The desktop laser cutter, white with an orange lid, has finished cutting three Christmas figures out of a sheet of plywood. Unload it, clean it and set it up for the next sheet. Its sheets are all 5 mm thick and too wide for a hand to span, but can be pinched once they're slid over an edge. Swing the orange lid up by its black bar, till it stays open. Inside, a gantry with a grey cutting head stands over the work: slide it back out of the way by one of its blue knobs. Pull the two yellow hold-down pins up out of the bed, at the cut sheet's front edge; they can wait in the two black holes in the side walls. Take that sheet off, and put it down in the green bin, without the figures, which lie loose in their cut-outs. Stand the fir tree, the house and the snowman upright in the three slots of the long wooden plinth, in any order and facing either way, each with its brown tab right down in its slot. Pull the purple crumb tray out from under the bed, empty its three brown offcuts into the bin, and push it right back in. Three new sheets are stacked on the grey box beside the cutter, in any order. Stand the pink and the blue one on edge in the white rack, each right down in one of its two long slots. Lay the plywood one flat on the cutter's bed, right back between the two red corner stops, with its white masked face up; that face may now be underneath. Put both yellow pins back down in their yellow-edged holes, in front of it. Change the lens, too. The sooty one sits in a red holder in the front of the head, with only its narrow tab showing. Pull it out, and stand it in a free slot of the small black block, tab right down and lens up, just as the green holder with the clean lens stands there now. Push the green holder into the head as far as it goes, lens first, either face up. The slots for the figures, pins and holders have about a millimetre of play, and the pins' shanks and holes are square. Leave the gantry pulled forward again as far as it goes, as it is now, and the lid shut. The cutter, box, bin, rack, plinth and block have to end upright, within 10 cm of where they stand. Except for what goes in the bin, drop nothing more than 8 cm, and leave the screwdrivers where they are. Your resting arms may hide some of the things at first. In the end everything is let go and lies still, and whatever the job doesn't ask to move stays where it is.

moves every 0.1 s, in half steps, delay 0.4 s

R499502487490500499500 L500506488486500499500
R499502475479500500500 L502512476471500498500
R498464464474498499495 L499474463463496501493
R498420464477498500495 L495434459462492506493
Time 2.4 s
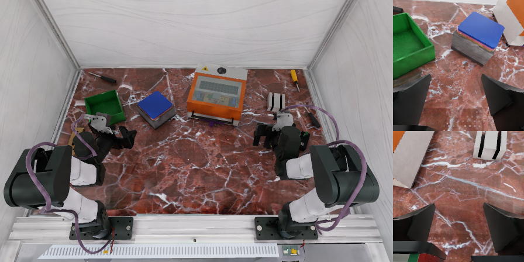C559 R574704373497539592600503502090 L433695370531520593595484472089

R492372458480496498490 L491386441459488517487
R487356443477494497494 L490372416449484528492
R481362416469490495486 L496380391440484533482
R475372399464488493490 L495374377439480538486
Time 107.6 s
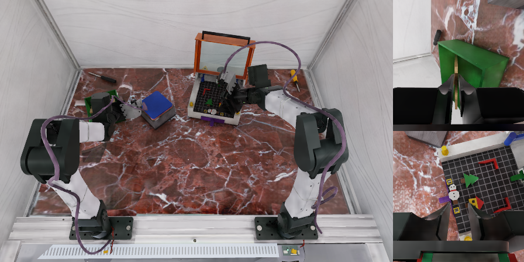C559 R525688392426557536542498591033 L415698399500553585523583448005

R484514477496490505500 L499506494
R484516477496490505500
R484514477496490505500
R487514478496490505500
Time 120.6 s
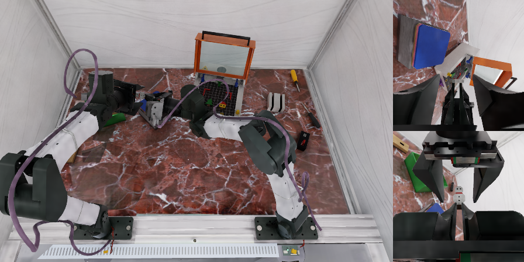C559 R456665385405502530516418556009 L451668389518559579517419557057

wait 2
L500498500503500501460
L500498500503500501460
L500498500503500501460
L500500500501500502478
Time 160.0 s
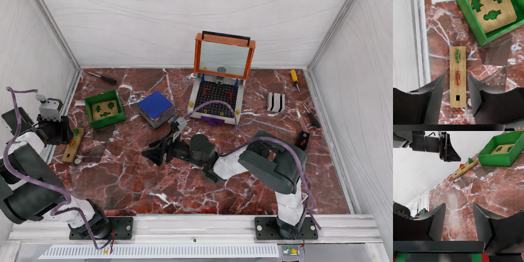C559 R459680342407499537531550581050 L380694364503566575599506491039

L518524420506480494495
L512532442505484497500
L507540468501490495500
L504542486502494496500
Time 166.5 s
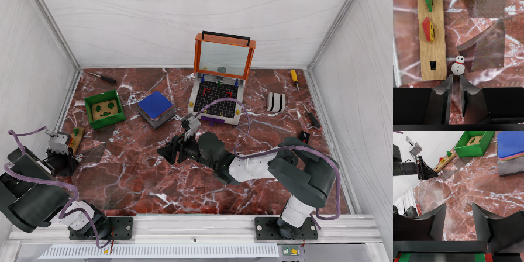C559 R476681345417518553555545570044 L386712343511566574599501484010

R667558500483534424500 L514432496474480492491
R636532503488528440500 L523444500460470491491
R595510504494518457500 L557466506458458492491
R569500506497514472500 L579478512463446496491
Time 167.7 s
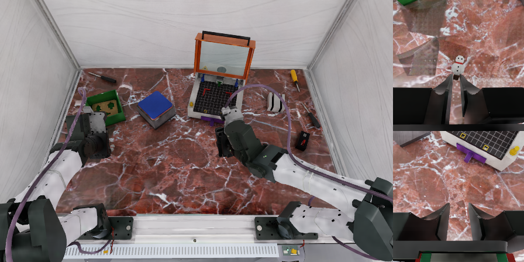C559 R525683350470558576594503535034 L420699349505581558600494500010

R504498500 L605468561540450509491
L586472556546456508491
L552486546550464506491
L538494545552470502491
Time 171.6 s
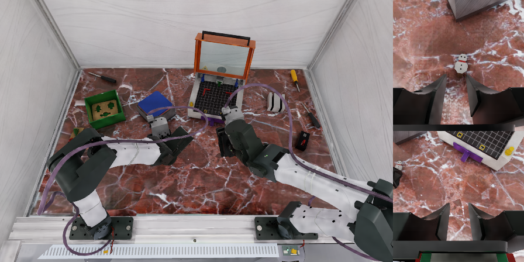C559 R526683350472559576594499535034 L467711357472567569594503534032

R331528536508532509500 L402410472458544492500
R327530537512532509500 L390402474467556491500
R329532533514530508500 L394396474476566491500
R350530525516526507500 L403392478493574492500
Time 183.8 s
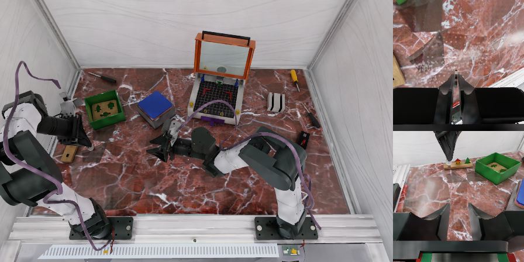C559 R460682345402501522522502597034 L407689350545584531589457484004

L435548496498494529497
L457552493495496519497
L464538493494496513497
L465526495495496512497
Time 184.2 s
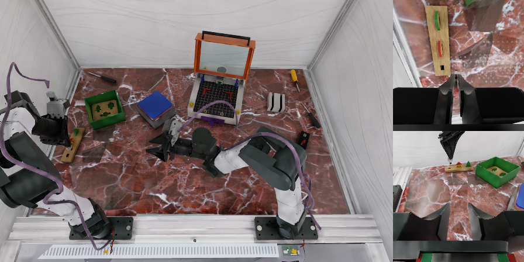C559 R460680344402498521521501598034 L384694353511592537599493488004

L466512497497496511497
L467508496498496513497
L468508493495496512497
L470508492495498512497
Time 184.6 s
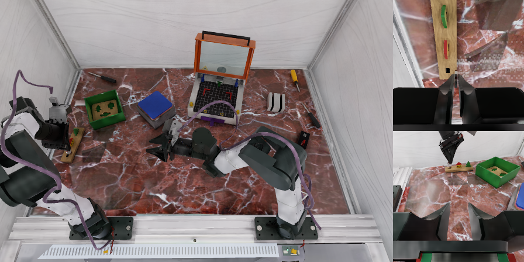C559 R460680344402498521521501598034 L382700352507593537599497489004

L474506495496498509497
L482506497497498506497
L490504499
L496500500
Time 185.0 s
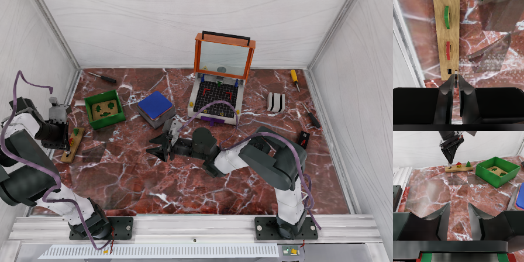C559 R460680344402498521521501598034 L381701352506593537599498489004

hold
hold
hold
L499498503
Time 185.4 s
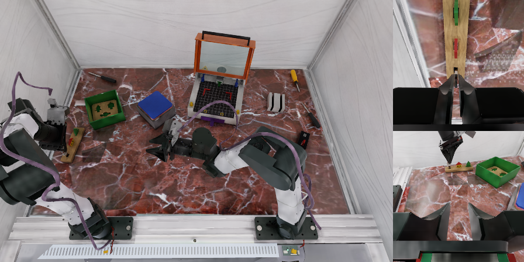C559 R460680344402498521521501598034 L378702351502593535600502490004

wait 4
L499498503
hold
L499496503
L499496503
L499496503
L499496503
L499496503
hold
hold
hold
L504502500
L503502498
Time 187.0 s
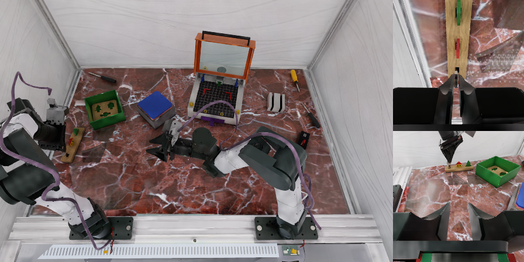C559 R460680344402498521521501598034 L377702352501593536600502491004

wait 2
L503508498498500497497
L504514495495500496497
L506520494493500495497
L505522493493500495497
L505522493493500495497
L503520494494500497497
L504514495
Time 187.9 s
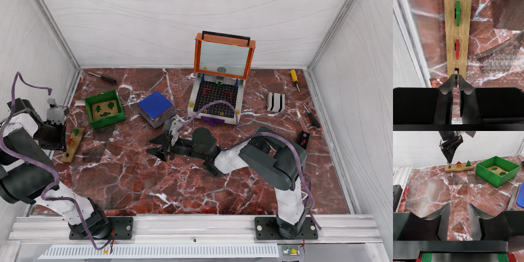C559 R460680344402498521521501598034 L378703352502594535600501490004

L502510496
L501504497
L502504496
L502504496
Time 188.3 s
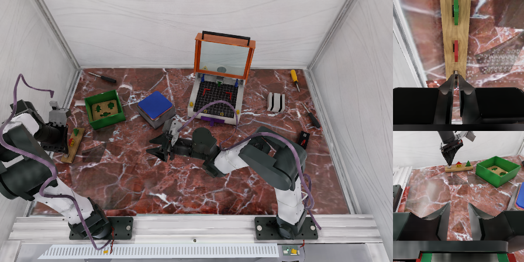C559 R460680344402498521521501598034 L378706351505595532600498490004

L502504496
L501504497
L502504496
L501504497
L501504497
L501504497
L501504497
L501504497
R518504508497508495500 L501504497497500499536
R539508514494516490500 L501504497497500499536
R581508520486530480500 L501504497499500498530
R612500525483540475500
R649492524480552470500 L497478502505500504500
R670494525477558465500 L496462505510500508500
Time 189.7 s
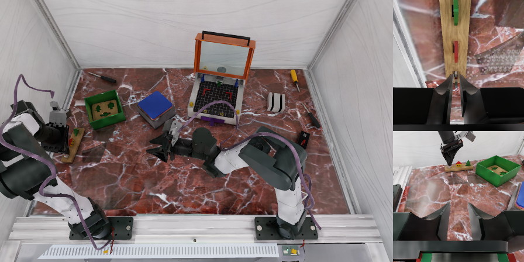C559 R461681344402500522522502598034 L378706351505595531600498490023

R686502521472560461500 L493440509517500513500
R694512518468560456500 L491418512525500518500
R697520512464560454500 L491420512524500516500
R698528505459558454500 L493434509520500514500
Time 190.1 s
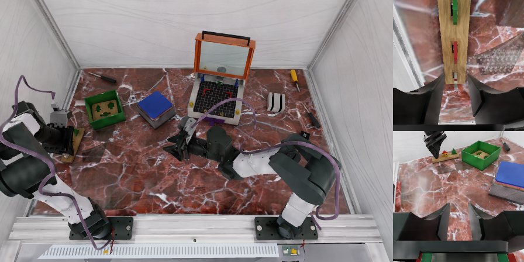C559 R479678346408511539539505592034 L379707351506595531599497490039

R693530501456556456500 L496464505510500508500
R689518503456554461500 L496480505506498506500
R681494508457552467500 L508480509509498511500
R676478508462550471500 L521476516515498517500
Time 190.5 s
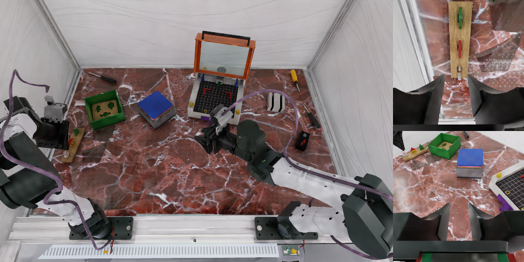C559 R507669350426524563566505575034 L377697353499592540599505491039

R664474506464544475500 L560472523524498521500
R649476505466540478500 L594470533530498520500
R623478504471532482500 L626472542535494516500
R599482507476524486500 L641472547539490512500
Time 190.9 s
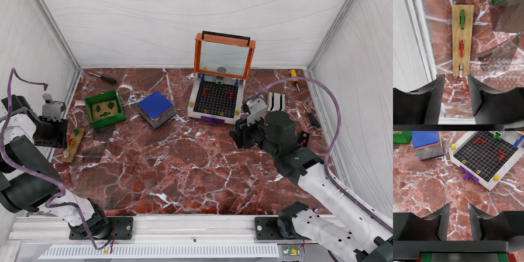C559 R537666353453544577587506550034 L377695353496591541599508491039

R567486507482514490500 L652476550541488506500
R546484510489508493500 L655478551542486501500
R519486509494500497500 L657478554543484498500
R505488509 L660478555544482495500
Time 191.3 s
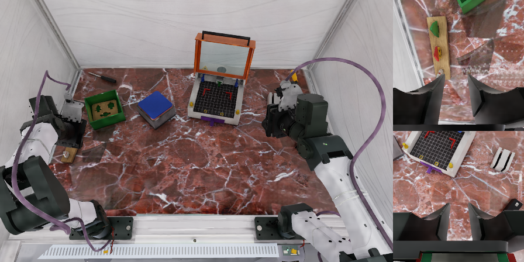C559 R562660356480556580597502523034 L395694355492587549597517486039

R497492506 L661476554543482491500
R492490507499494498500 L662480556542482489500
R493490509 L661482554541482487500
R493490509 L667474560543484486500
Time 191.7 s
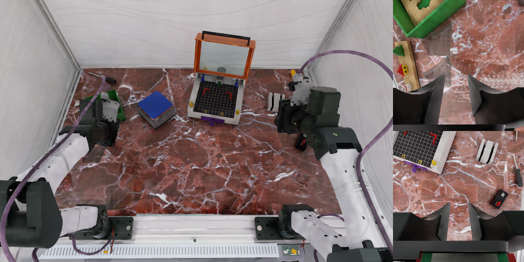C559 R571659357488561578599500515034 L423693359494580560596521482039

R497494506 L675458569548486483500
R497498502 L681448575551488480500
L683450571549488476500
L685452566548490474500
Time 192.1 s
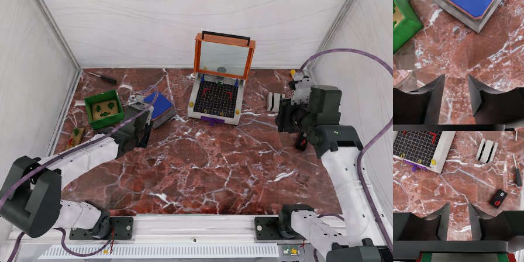C559 R571658357488562578599500516034 L451697362496573568595523480039

L690454563549492469500
L693452561550496463500
L676456555550498455500
L658458551550502447500
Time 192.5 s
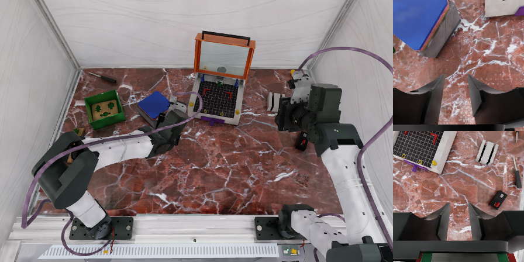C559 R571658358487562578599499517034 L475697367500564576595524480039

L610474549543502447500
L578486550540502449500
L547490549529500462500
L528500544520500474500
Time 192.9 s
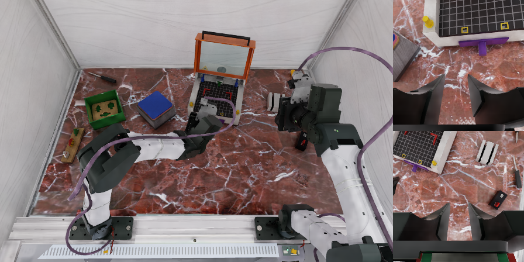C559 R571658358487562578599499517034 L507698374510549586596517479039

L519502540512502486500
L513502546510500489500
L514496547510500489500
L519488549510498489500
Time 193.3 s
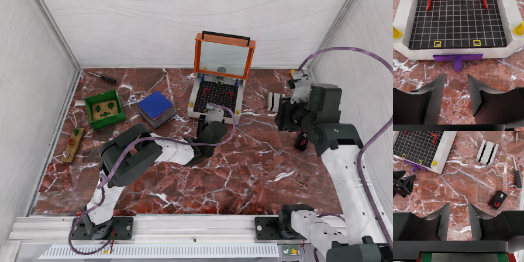C559 R571658358487562578599499517034 L517702378518537591598505479039

L521476539511500487500
L520470530511500487500
L516466523509500488500
L515466521510500489500
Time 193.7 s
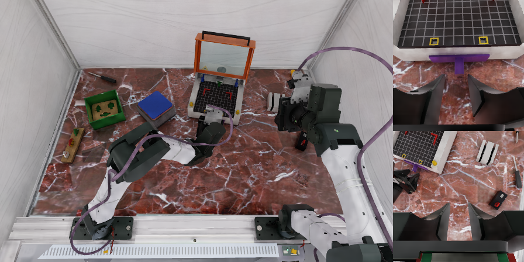C559 R571658358487562578599499517034 L517709382518536592598504479039

L515466521510500489500
L512468521510500489500
L510472517508500490500
L507480512506500494500
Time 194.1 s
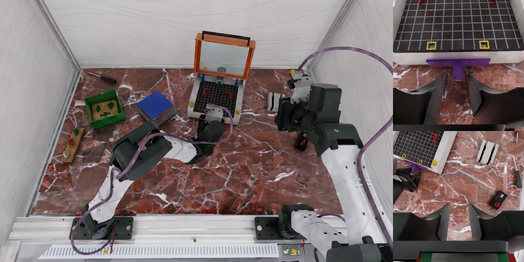C559 R571658358487562578599499517034 L518710384518536592598504479039

L504490507
L503496501
hold
L499504498
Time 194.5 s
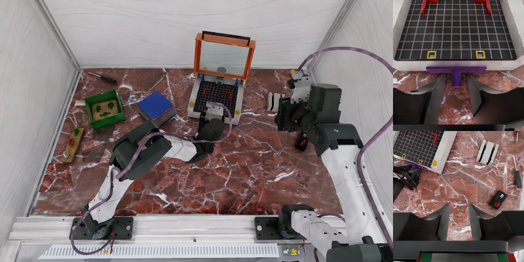C559 R571658358487562578599499517034 L519706386519532593598501479039

L499504498
L499504498
L499504498
L499504498
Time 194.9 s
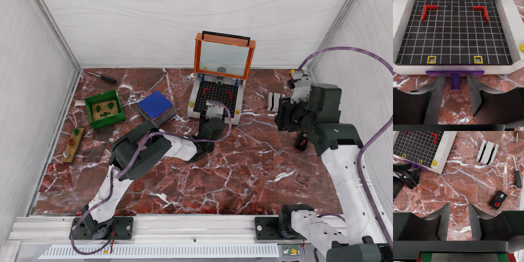C559 R571658358487562578599499517034 L520705387520530593598500479039

L499504498
L499504498
L499504498
L499504498500500500461
L499504498500500500461
L499504498500500500475
L499504498500500500486
L499502498500500500486
L499502498499498498486
L497500483
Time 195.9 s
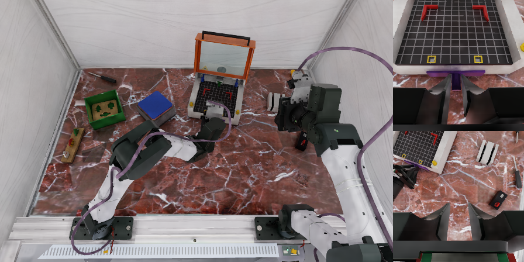C559 R571658358487562578599499517034 L520705387520530593598500479015

L494500466
L489500446
L480502431499496498490
L478502415
L477502414
L476502416
L475500417
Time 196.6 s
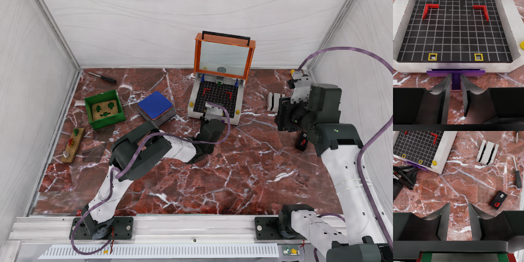C559 R571658358487562578599499517034 L519705385520529594598499479015

L476498419
L476496419
L479494429497498499490
L482492438
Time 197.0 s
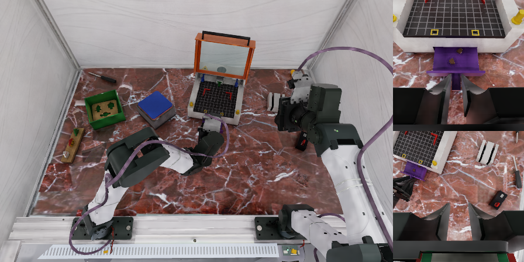C559 R571658358487562578599499517034 L517706374520529593598500479015

L487488459
L491476480502494496490
L489474490502494496490
L487474494502494496490
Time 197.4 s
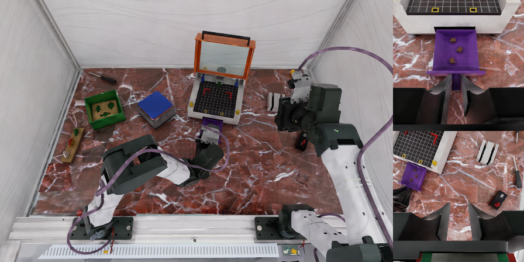C559 R571658358487562578599499517034 L515708362521531593597501478015

L487474494502494496490
L487474494502494496490
L491476496504494495490
L496482498504496495490
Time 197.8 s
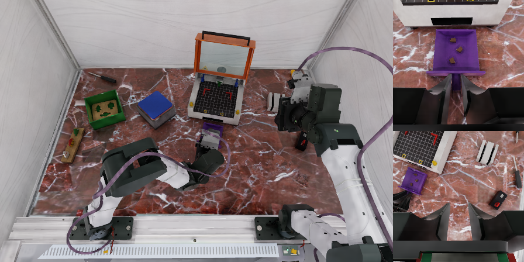C559 R571658358487562578599499517034 L515709359522532592597501477015

L499492498
hold
hold
hold
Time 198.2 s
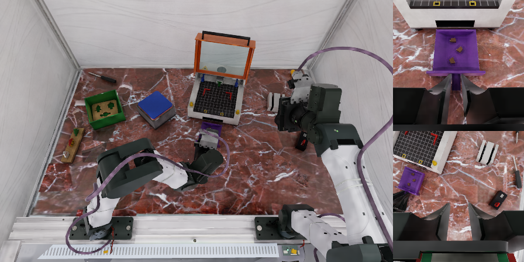C559 R571658358487562578599499517034 L514707359521532593598501478015

hold
hold
hold
hold
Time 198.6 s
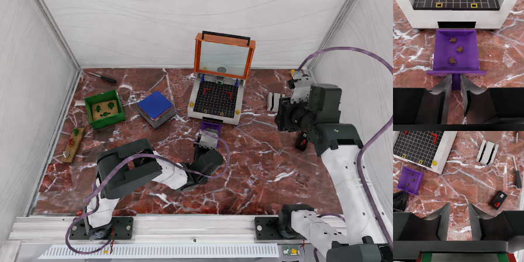C559 R571658358487562578599499517034 L513706359519531593598501479015

hold
hold
hold
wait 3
L488494495494498506490
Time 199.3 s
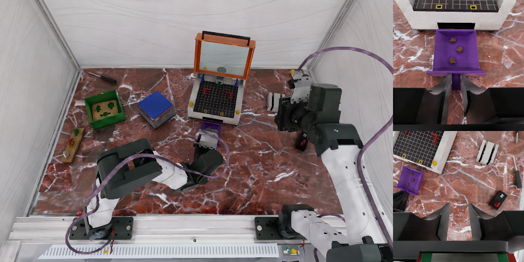C559 R571658358487562578599499517034 L514705359520530593598500479015

L475486489492494510490
L460452484488490512490
L449420481488486512490
L428398491487480510490
L410392504486476508490
L390406523485474506490
L375420536485472506490
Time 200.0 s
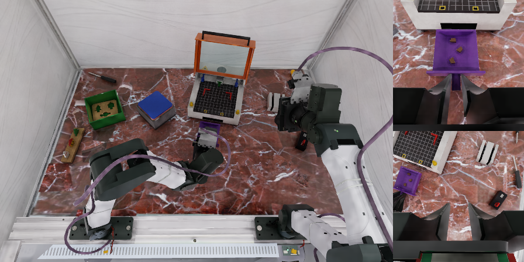C559 R571658358487562578599499517034 L512702357518533593598501481015

L361446547485474506490
L364464549484478505490
L367482550481484504490
L364500549481486507490
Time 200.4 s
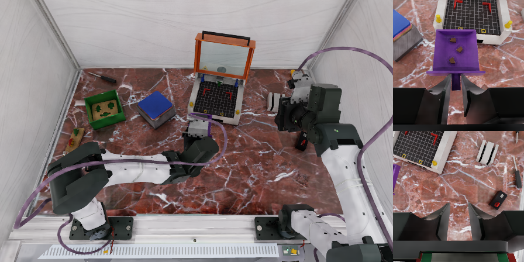C559 R571658358487562578599499517034 L501683357511536593599498489015

L362520549480490509490
L363528548478492510490
L368530547479492508490
L373524552481492507490
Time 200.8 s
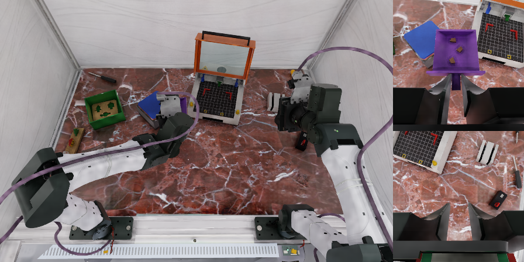C559 R571658358487562578599499517034 L480672367498537593600493505015

L374526553481492504490
L376528557481490504490
L382534564482488501490
L392540573484486500490
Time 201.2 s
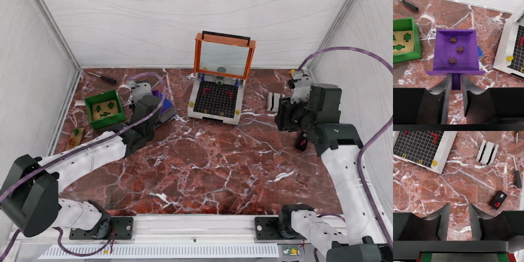C559 R571658358487562578599499517034 L457673376486543589598495518015

L422544576487486498490
L445544576492486498490
L471536566496492498490
L481526555498494497490
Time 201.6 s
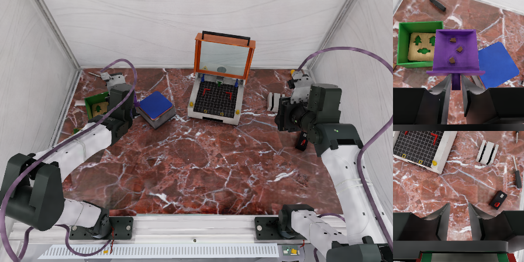C559 R571658358487562578599499517034 L435678384474549583595497531015

L487506540
L491492533
L496486528507500496490
L495488524505500497490
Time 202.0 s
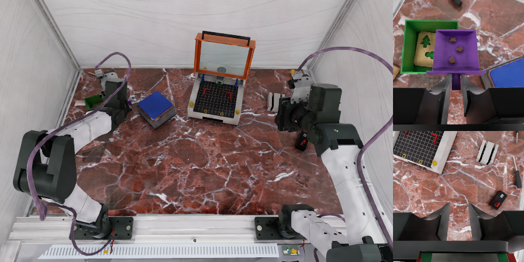C559 R571658358487562578599499517034 L426687392467556576592501539015

L497490523
L496490521
L497492518
L497496511
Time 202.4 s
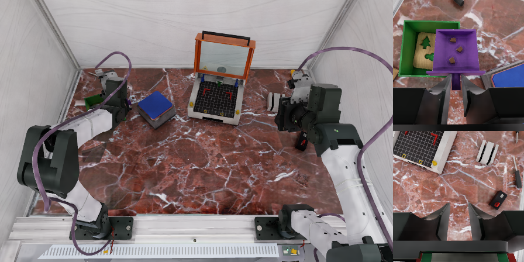C559 R571658358487562578599499517034 L425689393466556576592502540015

L500500504
hold
hold
hold
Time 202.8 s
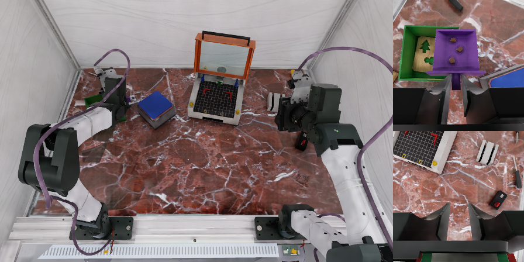C559 R571658358487562578599499517034 L424687396466555576591500541015

hold
hold
L506494503507500484490
L514488508515500466490
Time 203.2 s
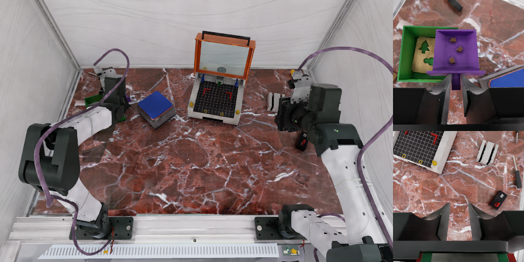C559 R571658358487562578599499517034 L424687396467555576592500540015

L513476511526496441490
L510462508536492423490
L503450501545490406490
L502442496550490396490
L499440494555490391490
L499440494556492390490
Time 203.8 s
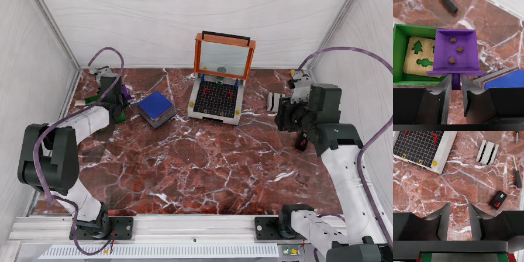C559 R571658358487562578599499517034 L424687398474555579590484541015

L497444488556494390490
L494442485559496391490
L491448480558496397490
L487460478556496402490
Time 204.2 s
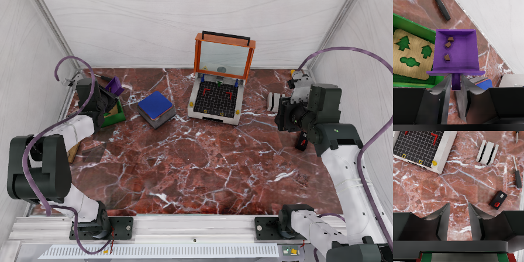C559 R571658358487562578599499517034 L419681398487545588568439541015

L490484476545496415490
L492496475536498428490
L498500476525498448490
L500502479517500462490
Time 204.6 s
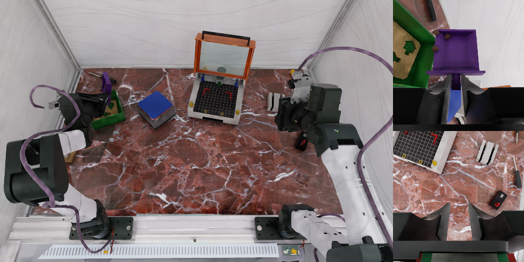C559 R571658358487562578599499517034 L414678396496527596526407527015

L505496481512502477490
L508496482508502486490
L510498482505504493490
L510502482501504495490
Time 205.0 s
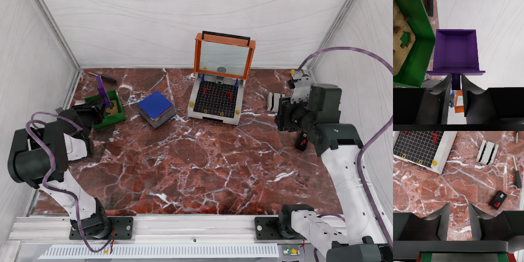C559 R571658358487562578599499517034 L410682395497516599493401515015

L510508482
L509510483
L507508484
L504502491
